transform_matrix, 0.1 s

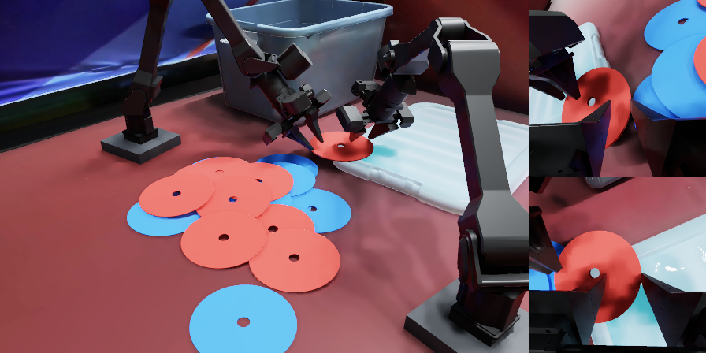R 351 6 54, 9 49 -87, 93 -35 -10, 50. L 248 67 53, 13 -71 -69, -89 22 -40, 26. Camera -516 -527 499, 62 62 -49, 71 -71 0
right matrix: 0.355 0.930 0.093 0.351 0.799 -0.354 0.486 0.006 0.485 -0.098 -0.869 0.054; gripper: 0.050
left matrix: -0.431 -0.892 0.135 0.248 -0.673 0.219 -0.706 0.067 0.601 -0.395 -0.695 0.053; gripper: 0.026

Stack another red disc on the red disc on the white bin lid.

right matrix: 0.349 0.933 0.084 0.358 0.801 -0.343 0.490 0.006 0.486 -0.104 -0.868 0.051
left matrix: -0.437 -0.888 0.147 0.243 -0.671 0.212 -0.711 0.069 0.600 -0.409 -0.688 0.054
